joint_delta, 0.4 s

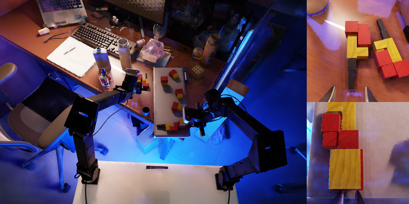R joints 15 86 56 -50 -33 -75, 247 -143 58, -3 57 -82, 100 5 -1, 13. L joints -22 107 66 -1 -12 -11, 474 146 49, 73 -8 -68, -10 -100 0, 32. Camera -137 27 897, 52 1 -86, 4 -100 1

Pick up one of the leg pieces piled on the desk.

R462501541453481476537 L508562532536502510501
